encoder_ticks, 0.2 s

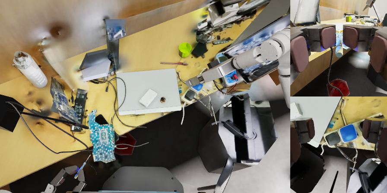R joints -25 57 56 -86 68 105 4, 597 -253 169, 24 29 -93, 51 -85 -14, 101. L joints 156 72 76 95 21 66 149, 186 272 82, 87 -48 -5, -48 -88 0, 13. Camera 73 -18 1241, 37 1 -93, 2 -100 0
1760,2692,2686,1065,2822,3245,2091,101,3817,2870,2910,3127,2286,2798,3741,13

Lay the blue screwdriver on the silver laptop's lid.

1760,2692,2686,1065,2822,3245,2091,101,3801,2891,2910,3135,2309,2788,3729,13
